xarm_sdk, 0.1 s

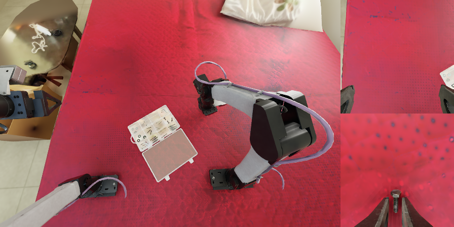R 341 -251 14, 3 -25 -97, -96 -27 4, 13. L 277 360 302, 46 1 -89, 2 -100 0, 90. Camera 108 -32 633, 34 -2 -94, -5 -100 0
right.set_servo_cartesian([340.9, -251.0, 13.9, 177.9, -14.5, -73.9])
right.set_gripper_position(127)
left.set_servo_cartesian([276.9, 359.6, 302.1, -179.8, -27.4, 1.3])
left.set_gripper_position(850)

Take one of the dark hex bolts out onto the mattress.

right.set_servo_cartesian([346.5, -246.8, 18.0, 179.4, -14.5, -73.7])
right.set_gripper_position(120)
